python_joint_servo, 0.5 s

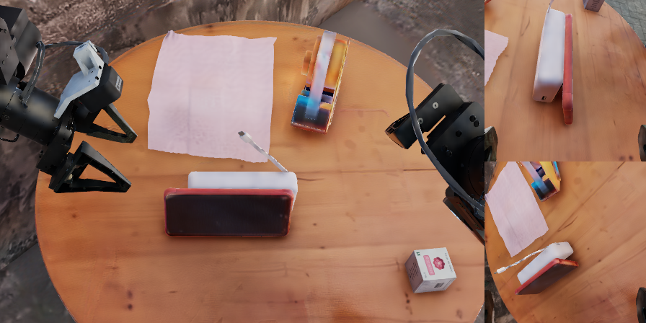R joints 10 73 71 -50 -5 55, 331 -237 240, 60 19 -78, -50 -67 -55, 98. L joints -10 135 115 -71 59 69, 422 89 124, -16 -84 -52, -95 -2 31, 98. Camera 8 0 707, 57 -8 -82, -5 -100 7
right.servo_j([0.176, 1.273, 1.238, -0.867, -0.082, 0.959])
right.gripper.move(0.098)
left.servo_j([-0.179, 2.350, 1.999, -1.233, 1.021, 1.212])
left.gripper.move(0.098)

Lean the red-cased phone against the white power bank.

left.servo_j([-0.183, 2.336, 2.006, -1.287, 1.031, 1.249])
